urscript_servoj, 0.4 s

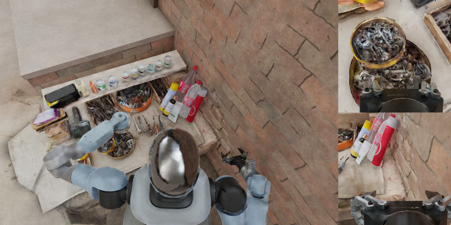R joints -111 77 73 135 17 -32 -39, 298 -343 235, 78 20 -59, 26 -96 3, 104. L joints 17 -33 32 -100 -146 -42 -83, 409 342 83, 5 21 -98, 100 0 5, 66. Camera -132 20 1375, 51 0 -86, 3 -100 2
servoj([-1.9380, 1.3407, 1.2727, 2.3543, 0.2988, -0.5508, -0.6777]) # right
rq_move(0) # right
servoj([0.2881, -0.5790, 0.5652, -1.7461, -2.5416, -0.7256, -1.4480]) # left
rq_move(94) # left

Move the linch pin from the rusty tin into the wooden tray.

servoj([0.3082, -0.6090, 0.5810, -1.6759, -2.5354, -0.7297, -1.4351]) # left
rq_move(93) # left
